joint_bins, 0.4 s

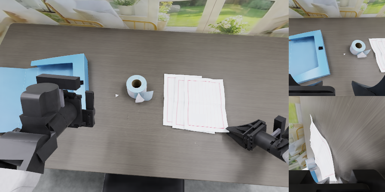R joints -37 116 66 -22 -53 23, 367 -315 30, 63 53 -57, -46 -35 -82, 24. L joints -1 73 71 -41 1 0, 337 214 213, 73 -3 -68, -2 -100 1, 74. Camera 151 3 749, 43 4 -90, 9 -100 0

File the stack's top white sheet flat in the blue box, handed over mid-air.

128 127 127 130 127 128 18 128 128 128 128 128 128 255
